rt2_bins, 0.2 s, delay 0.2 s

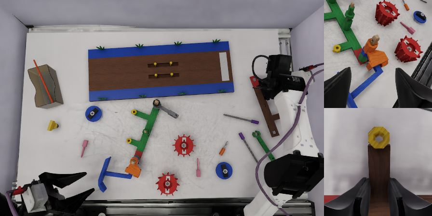R 491 -438 47, 16 -57 -81, -96 -29 1, 22. L 176 208 234, 54 -82 -20, -73 -57 37, 48. Camera 310 -6 841, 13 -1 -99, 0 -100 1

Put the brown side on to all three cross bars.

0 128 128 128 128 128 128 255 128 128 128 128 128 128 111
